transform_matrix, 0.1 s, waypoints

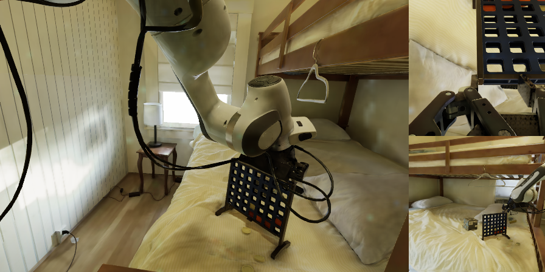R 649 -243 350, 52 -19 -83, 33 94 0, 52. Camera 32 -293 640, 83 48 -28, 51 -86 4
matrix: -0.787 0.333 0.518 0.649 0.277 0.943 -0.185 -0.243 -0.551 -0.002 -0.835 0.350; gripper: 0.052

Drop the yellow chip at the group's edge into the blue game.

matrix: -0.875 0.228 0.426 0.622 0.163 0.969 -0.183 -0.236 -0.455 -0.091 -0.886 0.360
